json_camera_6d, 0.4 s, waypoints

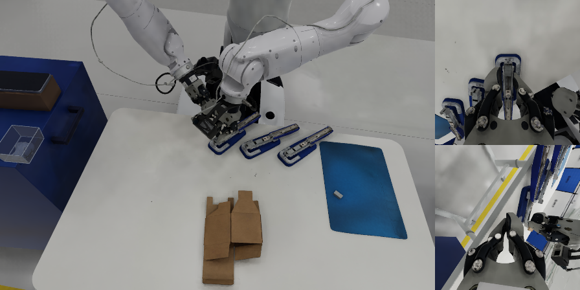R -25 -118 950, 56 80 21, 49 -11 -86, 0. L 9 -27 864, -22 72 66, -67 -60 43, 17. Camera 729, 3 -59 -81
{"right": {"position": [-0.025, -0.118, 0.950], "rotation": [0.669, -0.587, 0.456, 0.492, -0.111, -0.864], "gripper": 0.000}, "left": {"position": [0.009, -0.027, 0.864], "rotation": [-0.705, 0.348, -0.618, -0.673, -0.602, 0.429], "gripper": 0.017}}

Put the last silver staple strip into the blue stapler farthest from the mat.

{"right": {"position": [-0.025, -0.117, 0.950], "rotation": [0.671, -0.589, 0.450, 0.485, -0.110, -0.867], "gripper": 0.000}, "left": {"position": [0.011, -0.036, 0.852], "rotation": [-0.699, 0.353, -0.622, -0.679, -0.598, 0.425], "gripper": 0.016}}
